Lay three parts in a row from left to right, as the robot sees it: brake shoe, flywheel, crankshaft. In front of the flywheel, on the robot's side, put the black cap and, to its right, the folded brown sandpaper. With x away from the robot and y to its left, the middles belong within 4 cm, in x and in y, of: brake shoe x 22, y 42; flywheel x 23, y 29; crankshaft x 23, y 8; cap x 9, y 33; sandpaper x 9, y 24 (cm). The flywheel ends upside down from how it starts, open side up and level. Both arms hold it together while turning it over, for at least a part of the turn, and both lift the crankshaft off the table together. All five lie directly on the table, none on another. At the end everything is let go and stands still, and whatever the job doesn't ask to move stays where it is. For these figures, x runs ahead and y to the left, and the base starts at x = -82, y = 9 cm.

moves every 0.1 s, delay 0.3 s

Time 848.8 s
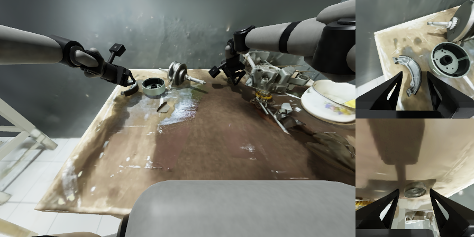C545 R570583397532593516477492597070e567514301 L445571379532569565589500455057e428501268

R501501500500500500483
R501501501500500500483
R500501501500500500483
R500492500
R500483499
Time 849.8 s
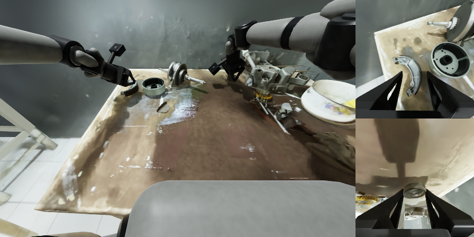C545 R569577398532593516476492597048e566513301 L445571379532569565589500455057e428501268

R502500498
R502500498
R502500498
hold
hold
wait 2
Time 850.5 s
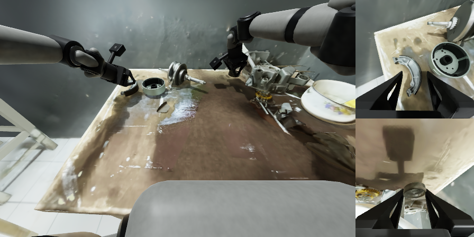C545 R570573398532593517476491597048e566511300 L445571379532569565589500455057e428501268

R488494495500498500490 L492496495
R475488489500496500490 L485492489
R481486493501497500490 L486491492
R482484493502493500490 L488495493
R477485489501489499490 L489498491
R472482488501487499490 L486496490
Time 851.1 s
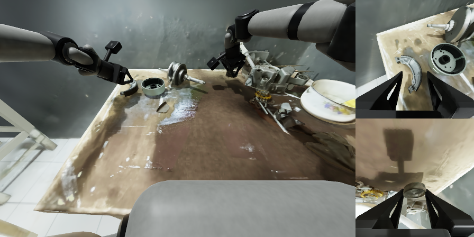C545 R564571395531594517473492596048e567508298 L442568378533568566589500455057e427501266

R470480490502486500490 L486494490
R469482489501484500490 L487494490
R478486491501487500490 L489496492
R477487491502487500490 L489496492
R472488489501484500490 L488496491
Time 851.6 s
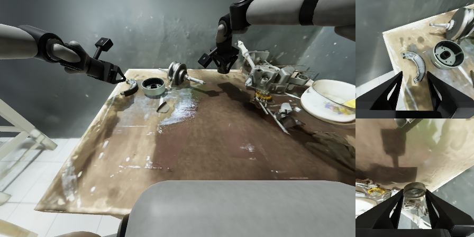C545 R550564389527594522454493589048e569501294 L437565374533568566589500455057e426499261

R477491492501487501490 L490497493
R476492492501487501490 L490497493
R472492489501484501490 L490497492
R477493492502487500490 L491498493
R476493493502487500490 L491498494
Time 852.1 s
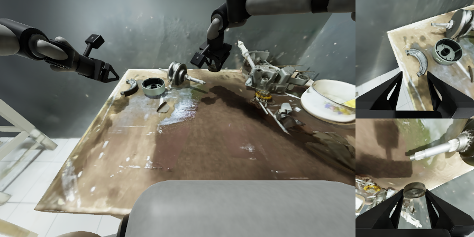C545 R539560383522594527434493575048e570497290 L432562371533568566589500455057e425498257

R470494490501482500490 L491498493
R477494493502487501490 L492499495
R476495493502487501490e503501500 L492498496
R471497490502483500490 L492499495
R465499486501479500490 L491498494
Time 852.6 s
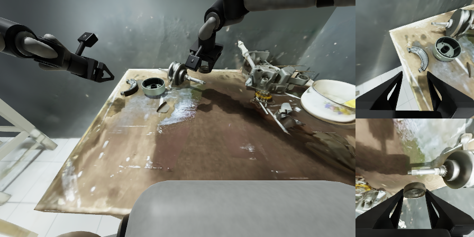C545 R527559378514594531418493556048e570495289 L429560368533568565589500455057e424498254

R466501486501479500490 L491499494
R462499487501479501490 L493499495
R461500486500479501490 L494500496
R476501491500488501490 L495501498
R477501491501488501490 L496502498
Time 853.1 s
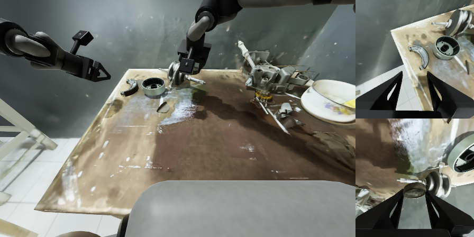C545 R513557372503594535404493529048e570495289 L427559366534568565589500455057e424498252

R472500489501483500490 L496502499
R476499492501487500490 L496502499
R472500490500487501490 L496502499
R469500488500484501490 L496502499
R475500491501488501490 L497502499
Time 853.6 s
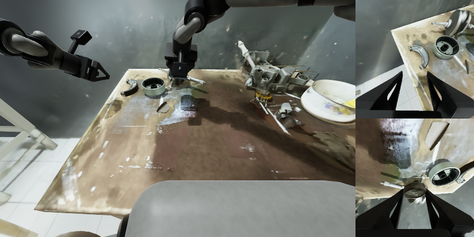C545 R499557366494594534400493502048e567496291 L426558366534568565589500454057e424498251

R472502488500488501490 L498501499
R468501487500485500490e488510510
R470500488500486501490e489510510
R470506487500487501490
R470510487500487500490
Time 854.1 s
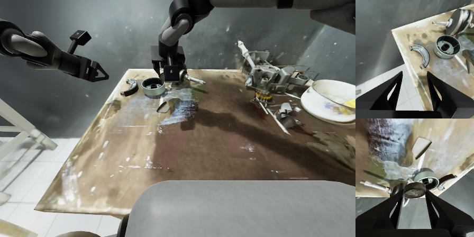C545 R487557361486594532402493480048e562498294 L426559366533568565589500455057e424498251

R471507489500489501490
R471513487500489501490
R473521488500490501490
R482518491499493501490
R488520494499497500490
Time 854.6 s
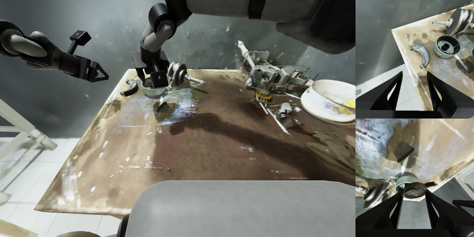C545 R473560354480594529409493459048e555503298 L425559366533568565589500455057e424498251

R491527497
R493531498
R493530496
R493522497
R494520497
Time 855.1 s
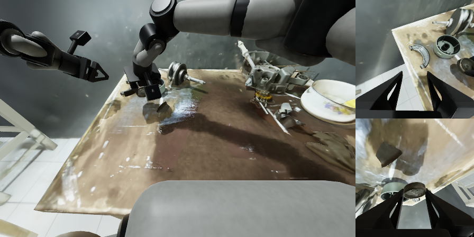C545 R466571352478594527412493453048e551508301 L425559366533568565589500455057e424498251

R496517498
R496514498
R496509499
R497507498
R497503499501499501520
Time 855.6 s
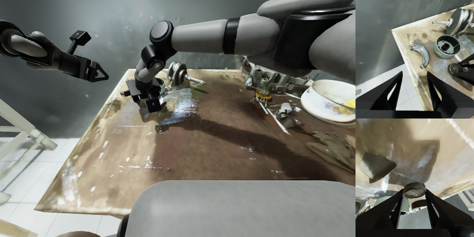C545 R465581351479594526412493454048e550513303 L425559366533568565589500455057e424498251

R497501499501499501520
R497499500500499501516
R498497500
R498493500
R499491499
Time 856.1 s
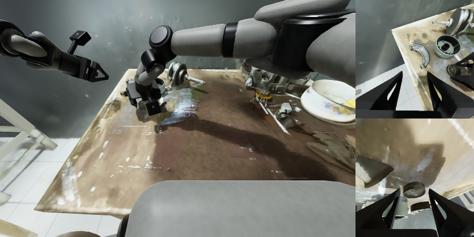C545 R464583351478594527412493453065e550514303 L425559366533568565589500455057e424498251

R498489500
R498490500
R499492500
R500493501
R500493501
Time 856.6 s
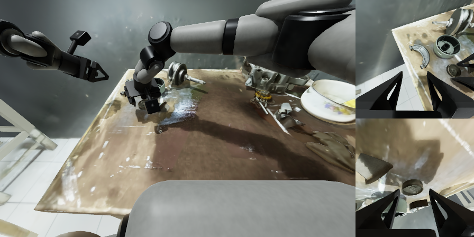C545 R464580350477594526413492452066e550513303 L425559366533568565589500455057e424498251

R500493501
R499494501
R499495501
R499497501
R499498500
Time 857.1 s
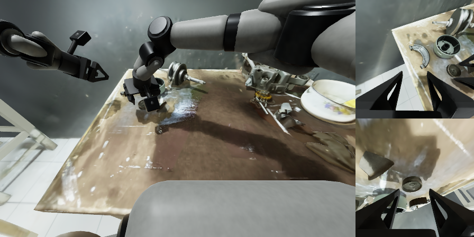C545 R464578350477594526413492452066e550512303 L425559366533568565589500455057e424498251

R499498500
R499498500
R499498500
hold
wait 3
R506490502499504502500
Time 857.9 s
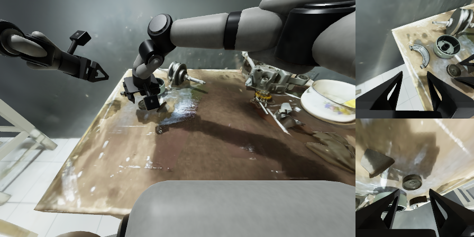C545 R464577350477594526413492452066e551511302 L425559366533568565589500455057e424498251

R512480504498507503500
R518480509496513505500
R519487510494517506500
R520494508494517506500
R520496508494517506500
R520499507493518506500
R520500507493518506500
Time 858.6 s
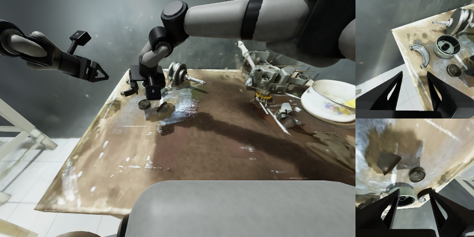C545 R469569353474594523406481470066e557508301 L425559366533568565589500455057e424498251

R519500506493517506500
R518500506493517506500
R518501506493518506484
R518502505493518505484
R517502505493517506492
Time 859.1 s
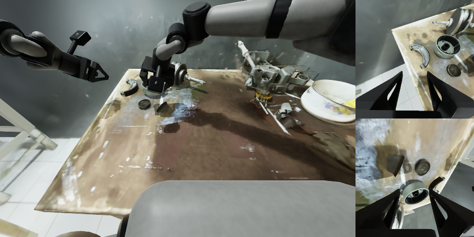C545 R478566356468593521406467502066e567506298 L425559366533568565589500455057e424498251

R516501505493517506500
R516501505492518506500 L514499502
R516501505492518507500 L528498505501501500500
R515501505493517507500e515504496 L539497507502502499500
R514502505494516506500 L542497509502503499500
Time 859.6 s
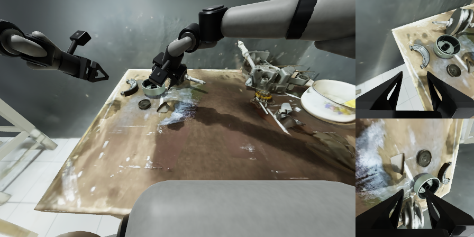C545 R485565358464592519416460535049e574506295 L425559365533568565589500455057e424498252

R509504503496511504500 L531496507502503499500
R508500504496511505500 L531495507502503499515
R510499503494514507500 L535494508503503499515
R509500504496511505500 L530495506502503499508
R510500505496512504500 L530494507503503499500
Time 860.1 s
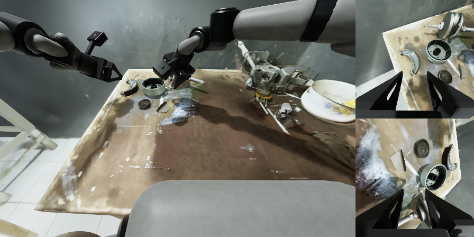C545 R492565360461590519432458560049e580506293 L439560367535568565589499454060e425497253

R511500505494515506500 L533493509504503499500
R513499505494517507500 L542493509503504498500
R515500506494518507500 L541494509503504498500
R514500506493518507500 L537496508503504499500
R514499506493518507500 L536497507503503499500
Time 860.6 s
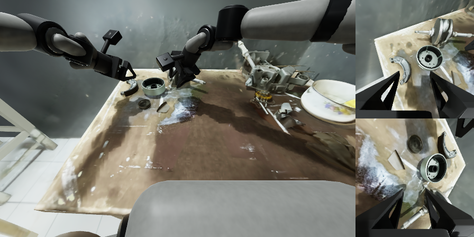C545 R496564362457588520452459578049e583506291 L452558370538565565587500450071e426496256

R515500506493517507500 L534497506502503498500e500504512
R515500505493517507500 L533498506502503498500e500505513
R516500506493518507500 L528501506
R516501506493518506500 L526504505501502500500
R516501506493518506500 L527504505501503499500
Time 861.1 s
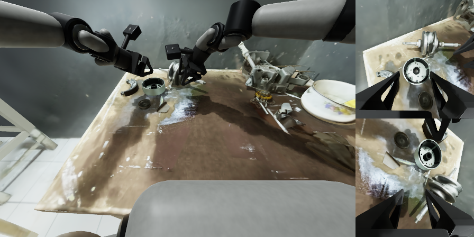C545 R503562364452585523484466593049e587506289 L468555374543561567584500446071e428496262

R517501506493518506500e509510500 L525503506
R518501506493518506500e510510500 L523501508
R518503506493517506500 L522500508502502499500
R520504506493517506500 L517502509
R520501508493518506500 L514503509
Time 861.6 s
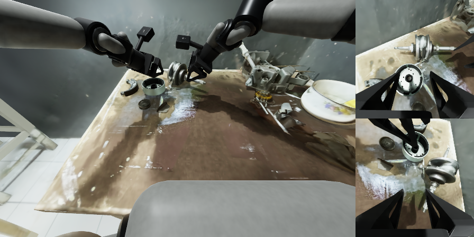C545 R510560367450582528517478596049e590508288 L478558375544561566583501444071e430498267

R523502509493518506500 L512502509
R523503509493517505500 L512502508
R522506509494514504500 L509502508
R519506509495511503500 L508502507
R516508508497507501500 L507500506
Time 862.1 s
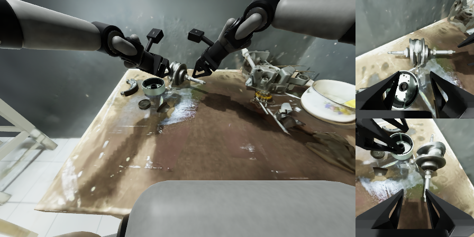C545 R518559370448579533546493588049e594511287 L484560379545561565582501442071e432499272

R513509508499503499500 L506499505
R508508506 L505498504
R505509505 L505498503
R502509504 L504498503
R501509504 L504498503
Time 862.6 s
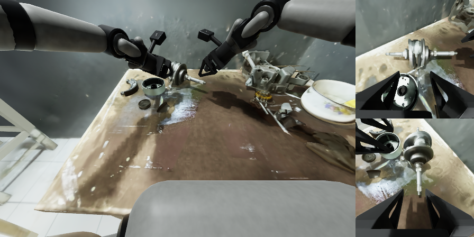C545 R525561374450579536558500582049e595512287 L486561380545561565582501442071e433500275

R499509502 L504497502
R498509502 L504497502
R499509502 L503498501
R500508502 L502499501
R500508502
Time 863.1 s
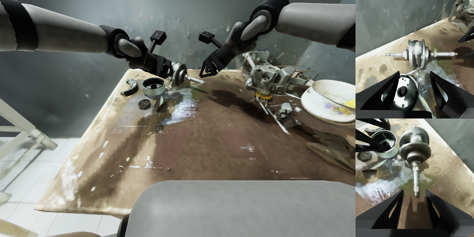C545 R526563375450579536558500582049e594513288 L486561381545560566582501442071e434500275

R501507502
R501506501
R502505501
R502505501
R502505501
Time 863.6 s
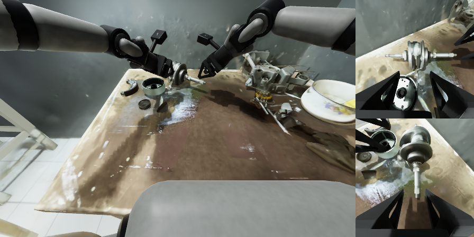C545 R525564376449579535558500582049e594514289 L487561381546560566582501442071e434500276

R502505501
R501503500
hold
hold
hold
R497506504503500504500 L505501506495499503500
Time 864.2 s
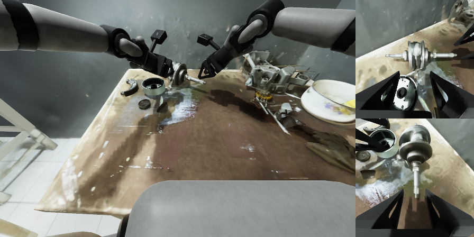C545 R525564376450579535558500582049e594515289 L487561381546560566582501442071e435500276

R494511508506499509500 L511501512490499506500
R494516507506499511500 L518501514487500509500
R497516508507500511500 L520504513486501509500
R495514506504500507500 L519505511491502506500
R494513505501500503500 L517507510496502503500
R493509505 L510512506497502502500
R492506504 L506514505
